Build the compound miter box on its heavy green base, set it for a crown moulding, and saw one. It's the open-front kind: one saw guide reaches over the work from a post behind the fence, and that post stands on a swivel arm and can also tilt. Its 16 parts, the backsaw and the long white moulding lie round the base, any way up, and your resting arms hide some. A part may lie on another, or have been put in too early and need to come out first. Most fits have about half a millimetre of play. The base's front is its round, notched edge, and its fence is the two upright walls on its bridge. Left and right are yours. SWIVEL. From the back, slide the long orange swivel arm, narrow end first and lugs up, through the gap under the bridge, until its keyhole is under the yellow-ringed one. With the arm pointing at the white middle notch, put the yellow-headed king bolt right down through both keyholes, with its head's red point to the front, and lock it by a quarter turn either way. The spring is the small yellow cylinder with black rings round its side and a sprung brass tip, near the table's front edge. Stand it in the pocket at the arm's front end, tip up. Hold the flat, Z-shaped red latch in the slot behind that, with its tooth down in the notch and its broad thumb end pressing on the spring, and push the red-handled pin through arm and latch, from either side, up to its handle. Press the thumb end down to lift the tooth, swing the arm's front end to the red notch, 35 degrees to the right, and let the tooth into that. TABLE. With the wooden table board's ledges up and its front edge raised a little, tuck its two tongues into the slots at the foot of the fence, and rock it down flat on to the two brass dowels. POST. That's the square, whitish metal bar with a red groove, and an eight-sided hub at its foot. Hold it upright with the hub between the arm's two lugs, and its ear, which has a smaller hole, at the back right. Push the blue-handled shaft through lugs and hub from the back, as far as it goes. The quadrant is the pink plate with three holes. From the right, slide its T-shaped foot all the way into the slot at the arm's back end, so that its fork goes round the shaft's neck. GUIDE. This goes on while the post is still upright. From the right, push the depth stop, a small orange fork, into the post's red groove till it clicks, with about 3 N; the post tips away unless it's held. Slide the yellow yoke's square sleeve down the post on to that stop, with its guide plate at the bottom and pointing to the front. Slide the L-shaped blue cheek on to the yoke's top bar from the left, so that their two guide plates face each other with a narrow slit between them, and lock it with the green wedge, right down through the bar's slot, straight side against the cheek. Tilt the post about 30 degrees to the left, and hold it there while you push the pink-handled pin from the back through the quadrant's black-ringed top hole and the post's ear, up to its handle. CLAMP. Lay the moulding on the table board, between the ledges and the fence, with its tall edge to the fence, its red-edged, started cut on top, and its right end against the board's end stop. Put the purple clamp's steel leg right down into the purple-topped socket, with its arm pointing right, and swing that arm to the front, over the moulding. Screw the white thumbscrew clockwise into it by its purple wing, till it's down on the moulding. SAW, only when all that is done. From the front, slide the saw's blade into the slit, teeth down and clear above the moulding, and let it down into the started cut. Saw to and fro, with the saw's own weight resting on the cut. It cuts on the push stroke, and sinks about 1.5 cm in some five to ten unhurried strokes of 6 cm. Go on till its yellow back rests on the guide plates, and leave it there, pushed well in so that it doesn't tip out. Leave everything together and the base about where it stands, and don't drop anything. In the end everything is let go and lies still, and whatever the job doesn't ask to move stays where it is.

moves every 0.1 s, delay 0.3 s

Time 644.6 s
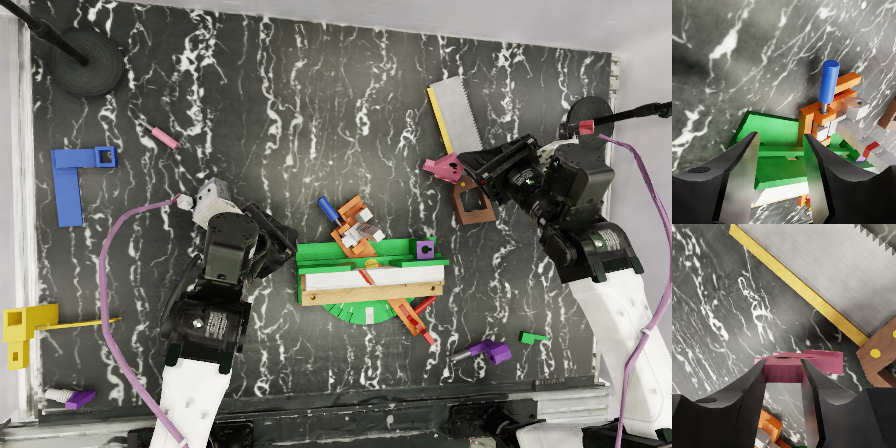C601 R583661264485577563568554450025 L506666236533583544566446553033

R467482504514468510490 L500498502
R467481505515468510490 L500498502
R468481503516468511490 L500498502
R468479505518468512490 L500498502
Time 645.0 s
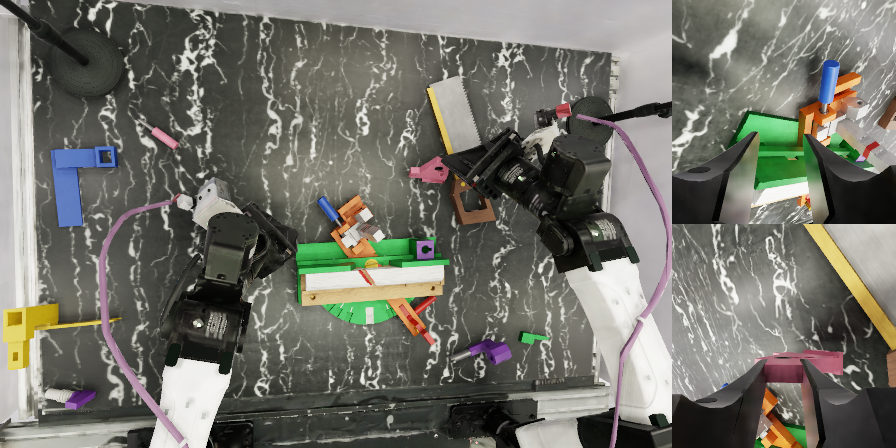C601 R576661264465574558575559470025 L506666236533583544566446553033

R469479504519468513490 L500499502
R470479504521468514490
R470480503522469515490
R470482501523469515490
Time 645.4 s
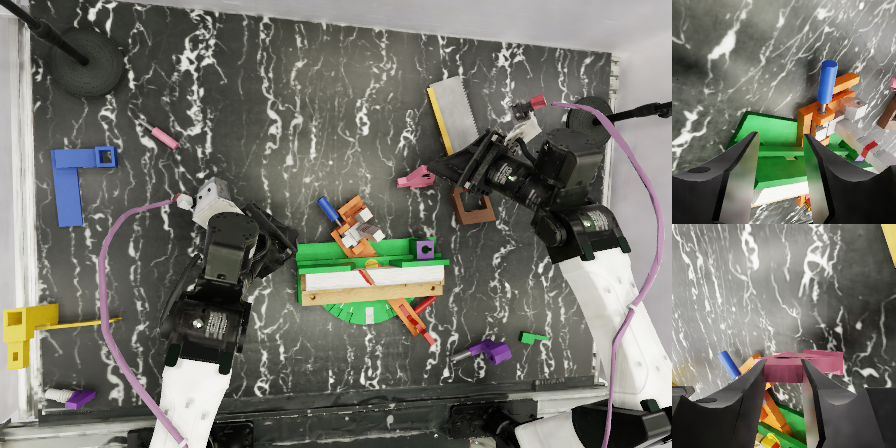C601 R569662261446568549575566491025 L506665236533583545565446553033

R471486499523473515490
R473488499522476514490
R475490498520480513490
R479493498516483510490
